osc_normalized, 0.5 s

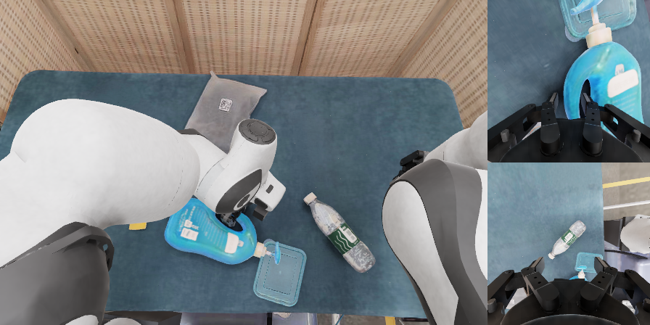R 331 -252 313, -1 1 -100, -100 2 1, 85. L 348 32 30, -25 9 -96, -87 42 26, 40. Camera 168 -4 834, 38 4 -93, 14 -99 1

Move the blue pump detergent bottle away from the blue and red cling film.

[0.000, 0.000, 0.000, 0.000, 0.000, 0.000, -1.00, 0.001, -0.001, 0.001, -0.002, 0.000, -0.004, 0.06]
